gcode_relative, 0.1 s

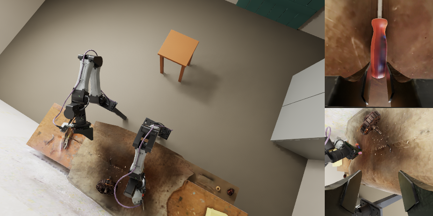R 243 -94 280, 80 42 -42, -4 -67 -74, 69. L 375 307 109, 45 33 -83, 58 -81 -1, 26. Camera 99 328 1278, -21 -11 -97, -45 89 0

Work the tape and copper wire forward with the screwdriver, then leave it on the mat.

T1 G91 G1 X0.0 Y0.0 Z0.0 A0.0 B0.0 C0.0 S69.2
T2 G91 G1 X0.5 Y0.3 Z1.1 A0.0 B0.0 C0.0 S0.0
